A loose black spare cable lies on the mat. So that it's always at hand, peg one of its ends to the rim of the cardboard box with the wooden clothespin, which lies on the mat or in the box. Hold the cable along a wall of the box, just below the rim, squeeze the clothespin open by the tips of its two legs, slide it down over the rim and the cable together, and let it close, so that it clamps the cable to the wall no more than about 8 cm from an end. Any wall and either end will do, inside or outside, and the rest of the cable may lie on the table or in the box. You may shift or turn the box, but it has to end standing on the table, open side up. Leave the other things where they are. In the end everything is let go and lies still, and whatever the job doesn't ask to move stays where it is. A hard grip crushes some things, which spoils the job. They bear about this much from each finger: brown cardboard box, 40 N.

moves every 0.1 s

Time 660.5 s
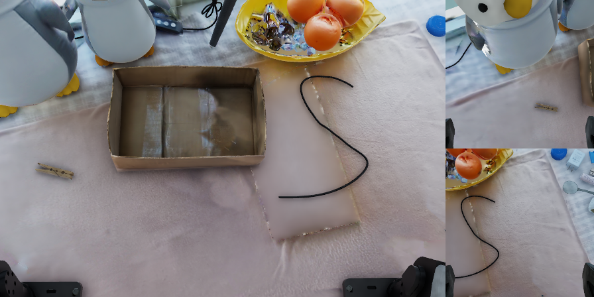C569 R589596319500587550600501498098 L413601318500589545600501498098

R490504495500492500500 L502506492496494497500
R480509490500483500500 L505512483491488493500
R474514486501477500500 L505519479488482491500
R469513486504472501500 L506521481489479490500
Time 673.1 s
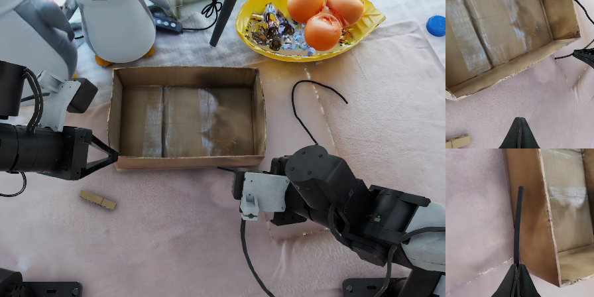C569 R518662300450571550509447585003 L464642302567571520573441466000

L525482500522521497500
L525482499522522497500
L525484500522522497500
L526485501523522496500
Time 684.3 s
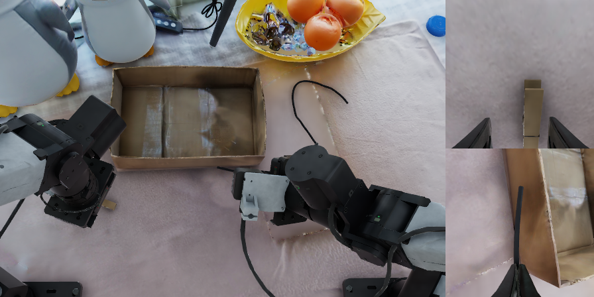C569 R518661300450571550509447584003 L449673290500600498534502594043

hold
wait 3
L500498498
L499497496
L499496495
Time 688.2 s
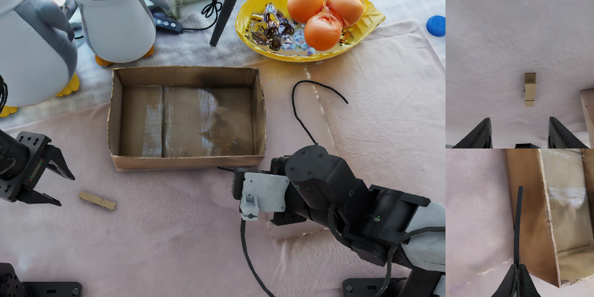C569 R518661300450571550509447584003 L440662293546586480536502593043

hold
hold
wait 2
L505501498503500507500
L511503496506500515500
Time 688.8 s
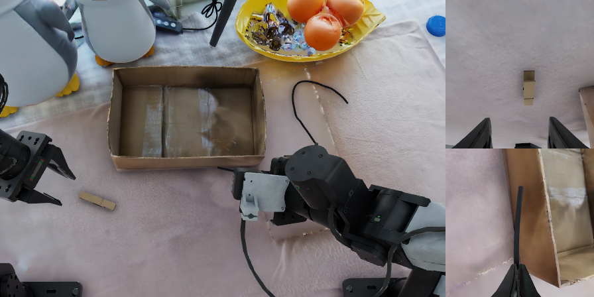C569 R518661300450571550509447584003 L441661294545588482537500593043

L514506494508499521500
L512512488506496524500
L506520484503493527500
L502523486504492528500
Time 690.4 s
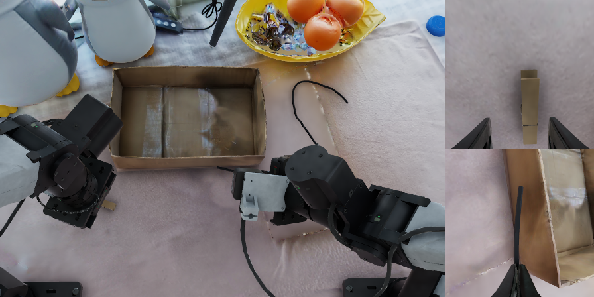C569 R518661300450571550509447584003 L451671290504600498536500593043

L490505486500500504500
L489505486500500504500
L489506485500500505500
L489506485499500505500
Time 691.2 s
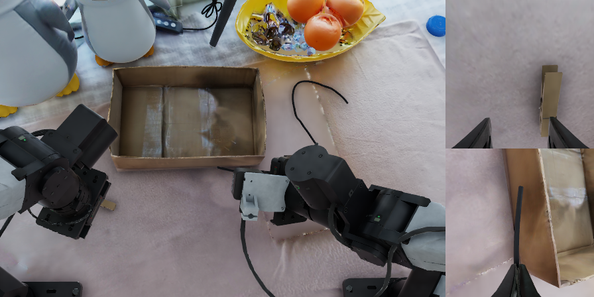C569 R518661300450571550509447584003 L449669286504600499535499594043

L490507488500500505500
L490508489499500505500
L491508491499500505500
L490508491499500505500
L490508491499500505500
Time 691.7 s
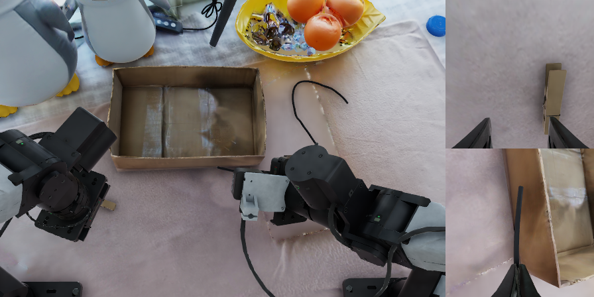C569 R518661300450571550509447584003 L449670285504600499536499593043

L491508491499500505500
L493506494500500504500
L496503498
L497501499
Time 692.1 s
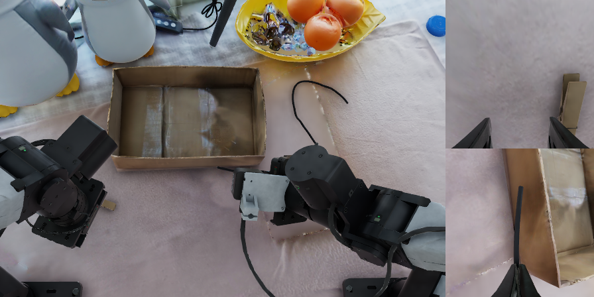C569 R518661300450571550509447584003 L447671283500600498536501593043

hold
hold
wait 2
L501498501
L502496503
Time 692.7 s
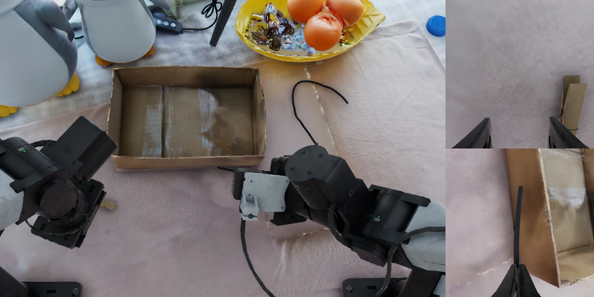C569 R518661300450571550509447584003 L446671283499600499535501594043

L502495504
L505494508
L507494511
L508493513
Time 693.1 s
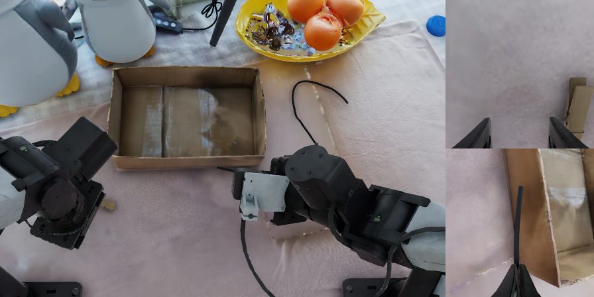C569 R518661300450571550509447584003 L446671282498600497535503593043

L509492516
L510493517
L509493516
L509494517
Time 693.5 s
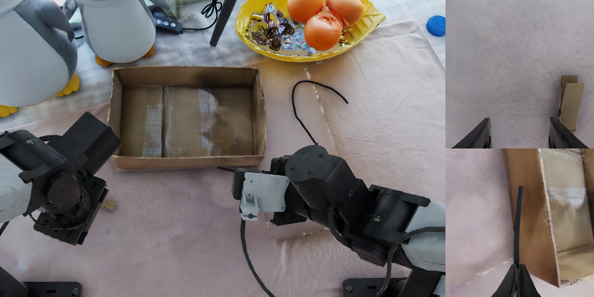C569 R518661300450571550509447584003 L447671284498600496535504593043

L510493519502500498500
L510494519502500498500
L509496519503500497500
L509498518503500497500
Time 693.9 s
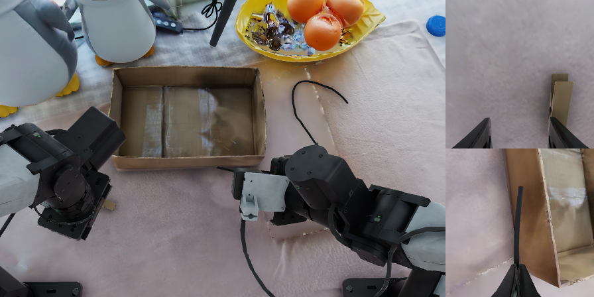C569 R518661300450571550509447584003 L448671285497600496535505593043

L508498517503500497500
L507500515502500498500
L507502514502500497500
L500500500500500500500
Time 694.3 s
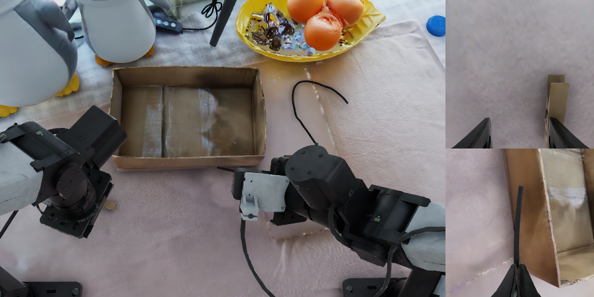C569 R518661300450571550509447584003 L448672286497600496535505593043

L500500500
L500499501
L500499502
L500500502
L500501502
L500501502501500500491
L500501502500500500491
L500501501500500500494
hold
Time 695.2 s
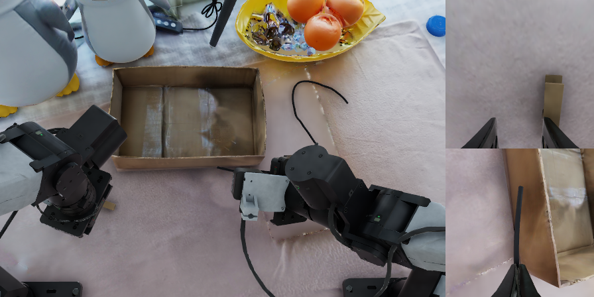C569 R518661300450571550509447584003 L448672286497600496535504593034

hold
hold
L499501500500500500491
L499501500499500500491
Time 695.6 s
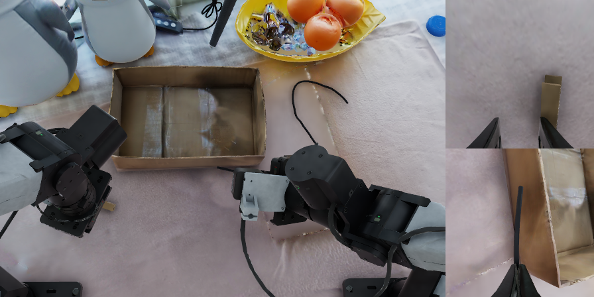C569 R518661300450571550509447584003 L448672286497600496535504593027

L499501500499500500495
hold
hold
hold
L501499500500500499490
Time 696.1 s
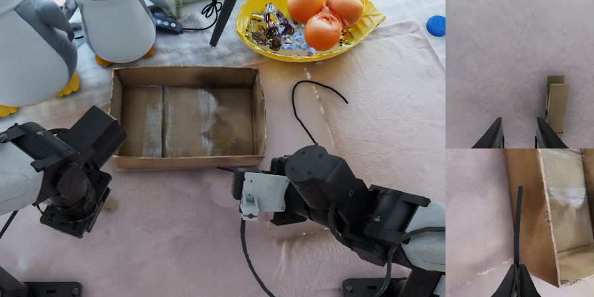C569 R518661300450571550509447584003 L448672286497600496535505593025

L501499500500500499490
L501499501500500499495
hold
hold
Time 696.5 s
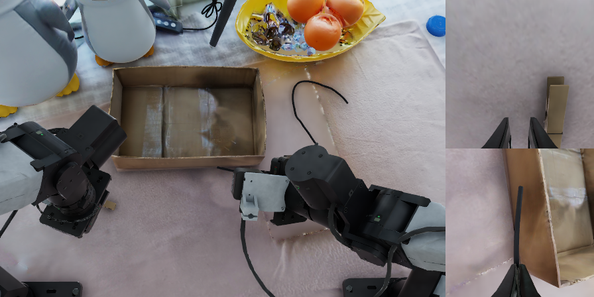C569 R518661300450571550509447584003 L448672286497600496536505593016

hold
L501499500500500500492
L501499500500500500492
hold
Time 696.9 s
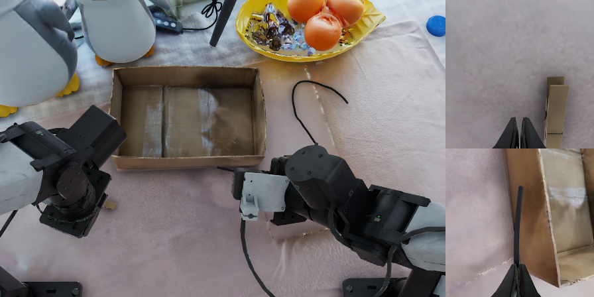C569 R518661300450571550509447584003 L448672286497600496536505593005

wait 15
L501494502502499498500
L500488502504499497500
L500487502504499497509
L500489501502500498509
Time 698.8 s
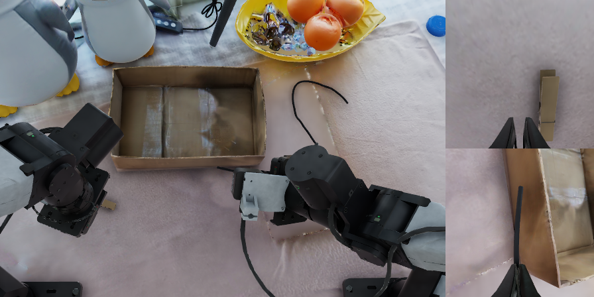C569 R518661300450571550509447584003 L449669287499600499536501593011

L499494500500500499524
L499497500500500500520
L499498500500499500510
L498498500
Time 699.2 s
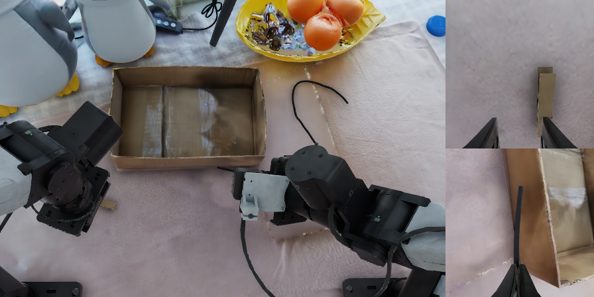C569 R518661300450571550509447584003 L449669287500600499536501593033

L498498499
L499498500
L500499500501500499519
L500499501501500499520
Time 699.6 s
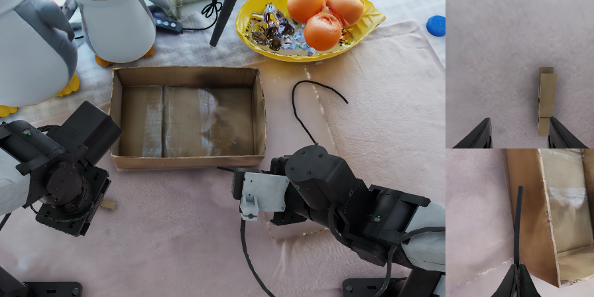C569 R518661300450571550509447584003 L449668287500600499535501594047

L499500500500500500510
hold
hold
hold
L499502499500500500518
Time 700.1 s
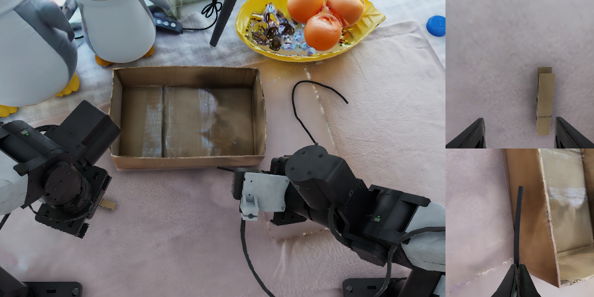C569 R518661300450571550509447584003 L449668287500600500535500594057

L500502499500500500518
L499504499500500500517
L499505499500500500509
L499508498
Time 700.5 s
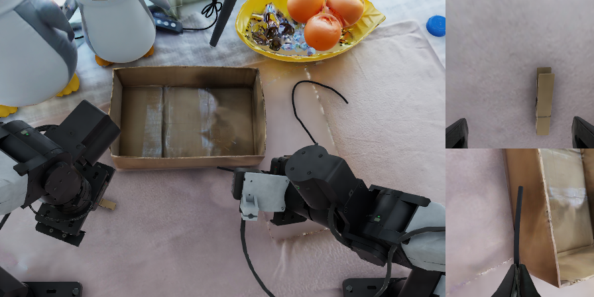C569 R518661300450571550509447584003 L449668287500600500535500594078

L499511497
L497512495
L495514493497500502500
L495515493497500502500
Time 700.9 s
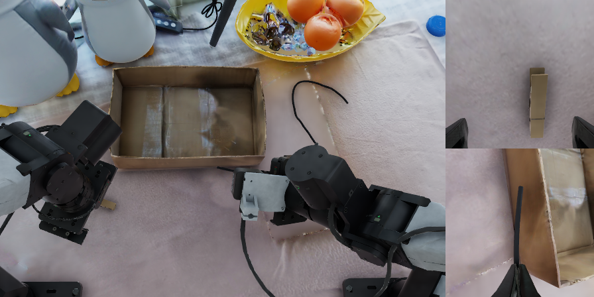C569 R518661300450571550509447584003 L449669288501600501535498594078

L495515493497500502500
L495514492497500502500
L495514492497500502500
L495512492497500502500
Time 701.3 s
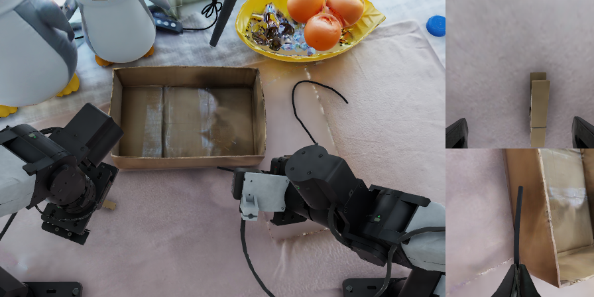C569 R518661300450571550509447584003 L449671288501600501535499594078

L495510492497500502500
L495508493
L495508493
L495508493
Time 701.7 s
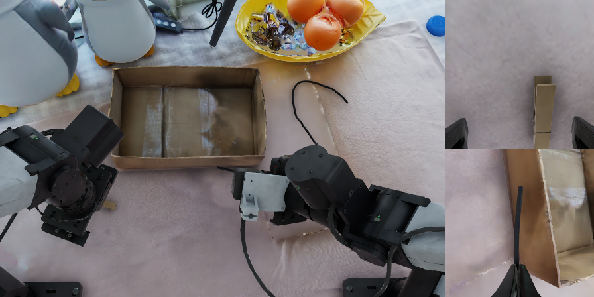C569 R518661300450571550509447584003 L449673288500600500535500594078

L496506494
L498503497
L499502499
L500501499
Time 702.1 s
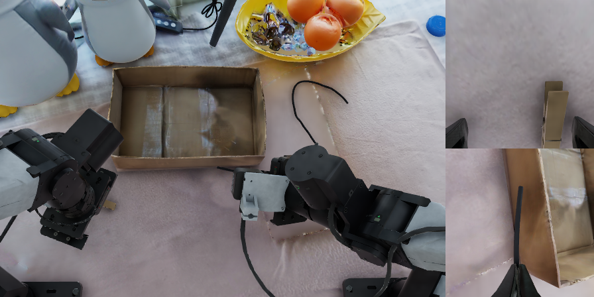C569 R518661300450571550509447584003 L448674287500600499535501594078

hold
hold
hold
L500499500500500500490
L500499500500501500490
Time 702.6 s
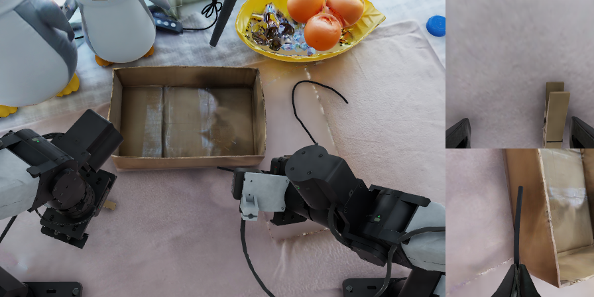C569 R518661300450571550509447584003 L448674287499600499535501594071

L500498500500501500485
L500497500500500500490
L501497501501500500490
L501496501501500500494
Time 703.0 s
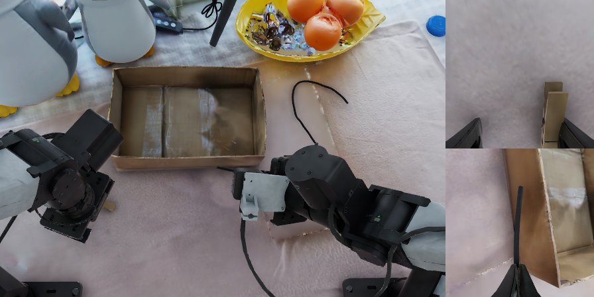C569 R518661300450571550509447584003 L448674287499600499535501594055

L501495501501500500492
L501495501501500499494
L501494501501500499492
L502493502501501499494
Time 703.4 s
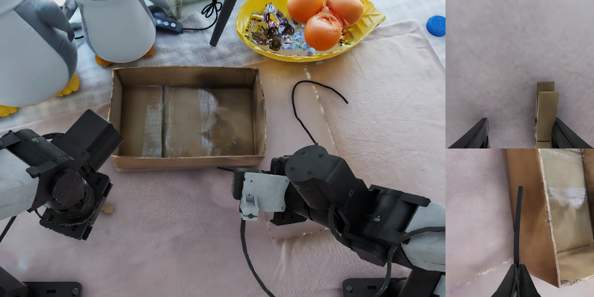C569 R518661300450571550509447584003 L448674286499600498535502594046

L502493502501501499492
L502493503501500499495
L503492504502500499492
L503492504502500499494
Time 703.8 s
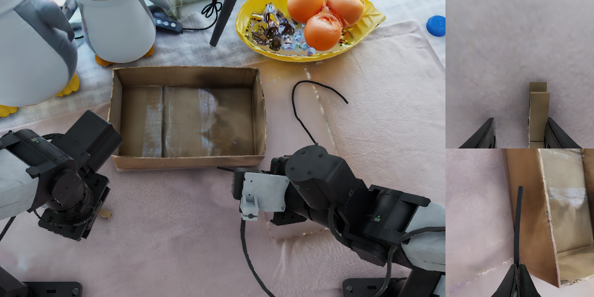C569 R518661300450571550509447584003 L447674285499600497535503594035

L503491505502500499492
L504491505502501498495
L505491506503501498491
L505490507503500498493
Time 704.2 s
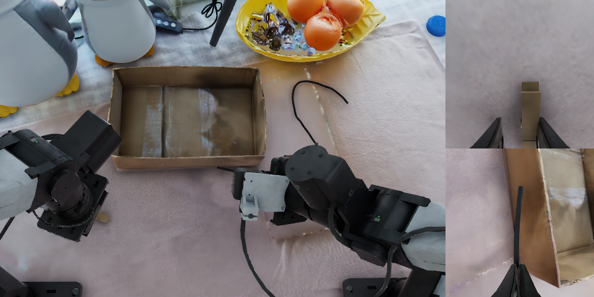C569 R518661300450571550509447584003 L447673285498600497535504594025

L505490507503500498490
L505491507503500498494
L504494506
L503495504
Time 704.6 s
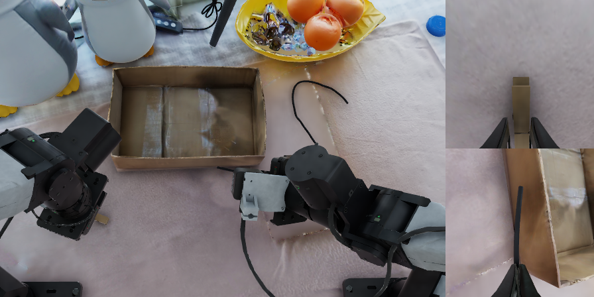C569 R518661300450571550509447584003 L448672286499600498535502594017

L503496504
L502496504
L502498502
hold
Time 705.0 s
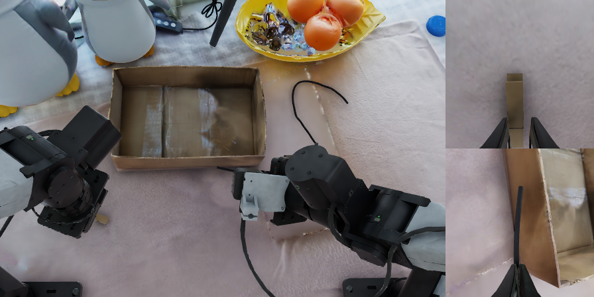C569 R518661300450571550509447584003 L448671287500600499535501594017

hold
hold
L501500504500500500517
L502500507500500500517
L503501508500500500527
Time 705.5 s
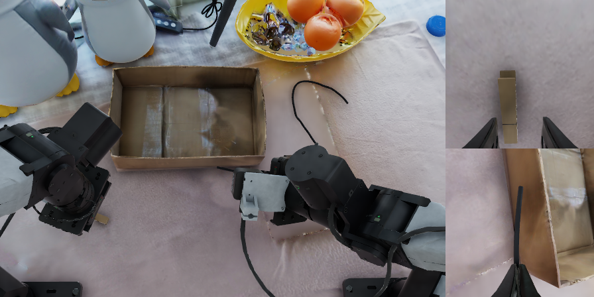C569 R517661300450571550509447584003 L449670288501600500535500594038

L501503508499500501519
L500505506499501501515
L500507505499501501507
L500508503
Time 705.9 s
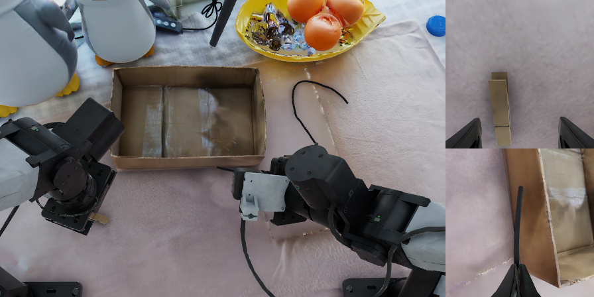C569 R517661300450571550509447584003 L450671289500600499535501594058

L500509502
L499509501
L498510499
L497509498
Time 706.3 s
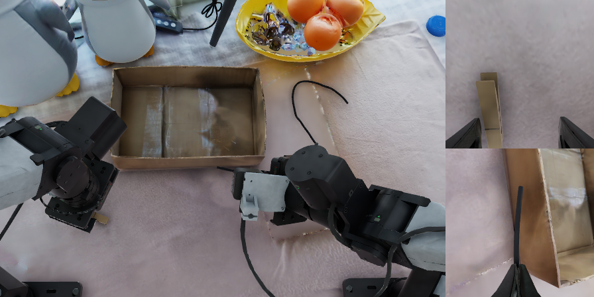C569 R517661300450571550509447584003 L450672291501600501535499594058

L496509496
L495508496
L495508496
L495508496
L496508496
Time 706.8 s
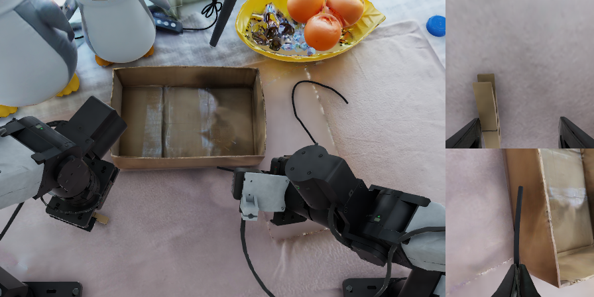C569 R517661300450571550509447584003 L450672291501600501535499594058

L496507495
L496506494
L496504495
L497503497
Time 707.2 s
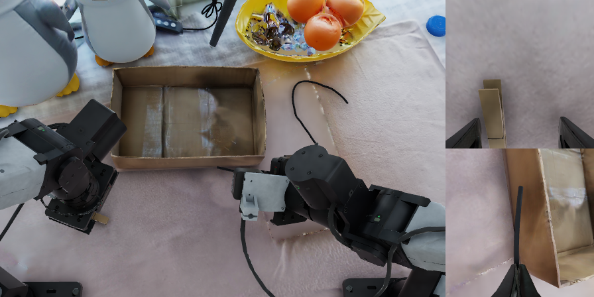C569 R517661300450571550509447584003 L450673290500600499535501594058

hold
hold
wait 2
L500499500500500500493
L500498500500500500493
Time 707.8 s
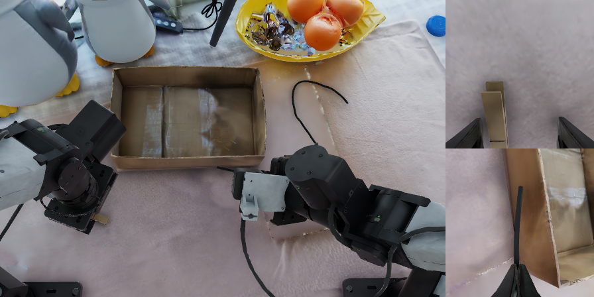C569 R517661300450571550509447584003 L449674290500600499535501594054

L500497500500500500489
L501497501500500500493
L501496501500500500491
L501495501500500500494
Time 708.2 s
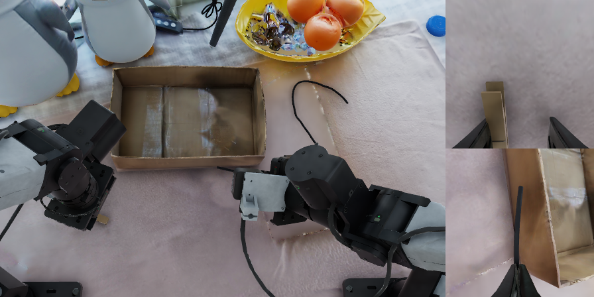C569 R517661300450571550509447584003 L449674290500600499535501594041

L501494502501500499492
L502494502501500499495
L502493502501500499493
L502493503501500499495
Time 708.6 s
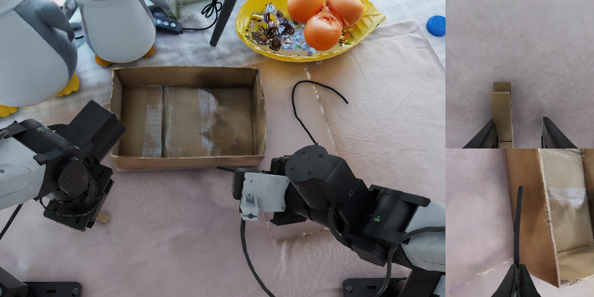C569 R517661300450571550509447584003 L449674289499600498535502594032

L502492503501500499493
L503492504
L503491505502500499494
L504491505
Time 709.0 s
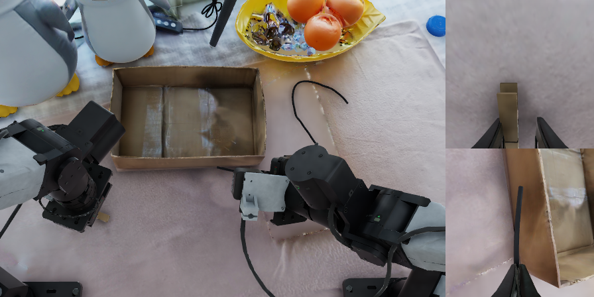C569 R517661300450571550509447584003 L448674289499600497535503593024

L504491506503500499500
L505491506503500498500
L505491506503500498500
L505492506503500498500
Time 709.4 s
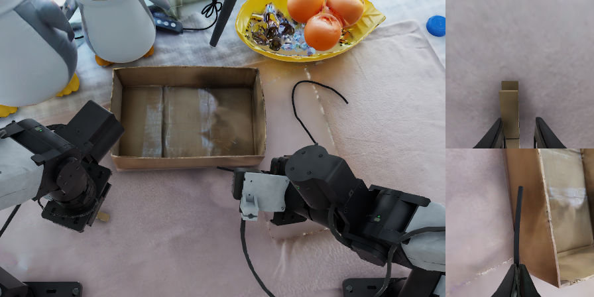C569 R517661300450571550509447584003 L449673289499600498535502594023

L504494505
L503496503
L502498502
hold
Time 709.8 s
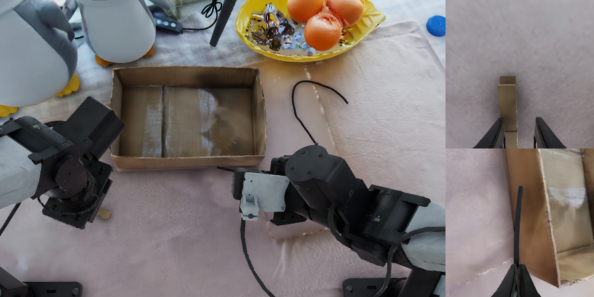C569 R517661300450571550509447584003 L449672290500600499535501594023

hold
hold
hold
L499500497500500500517
L498500495500500500517
